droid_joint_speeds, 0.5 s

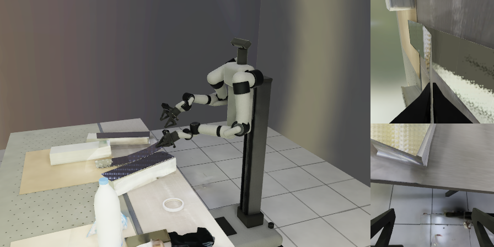R joints 34 42 17 -150 37 59 19, 429 -284 89, 73 -13 -67, 3 -98 22, 89. L joints 1 14 -49 -99 -81 50 -17, 556 5 60, 92 0 -40, -40 0 -92, 2. Torso joints 690. Base. Camera 1049 1776 868, -33 -88 -34, -94 35 0

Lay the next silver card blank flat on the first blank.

[0.00, 0.00, 0.00, 0.00, 0.00, 0.00, 0.00, 0.01, 0.05, -0.04, 0.04, 0.10, 0.03, -0.04, 0.09, 1.00, 0.000, 0.000, 0.000, 0.000]
